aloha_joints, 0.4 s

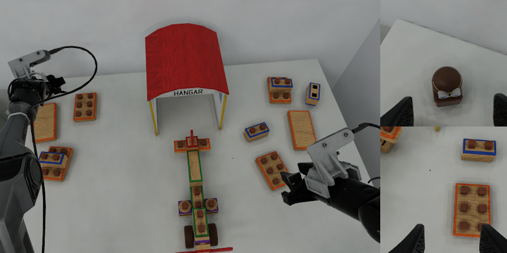R joints 17 52 -36 1 38 -1, 235 -206 187, 61 21 -77, 33 -94 0, 42. L joints 6 140 -115 20 27 -30, 620 412 62, 63 26 -73, 40 -92 1, 59. Camera 31 36 772, 50 -6 -86, -11 -99 0
[0.109, 2.441, -2.015, 0.345, 0.473, -0.517, 0.62, 0.305, 0.906, -0.636, 0.012, 0.670, -0.021, 0.45]

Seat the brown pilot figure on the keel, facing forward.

[0.115, 2.509, -2.086, 0.340, 0.494, -0.511, 0.64, 0.305, 0.906, -0.636, 0.012, 0.670, -0.021, 0.46]
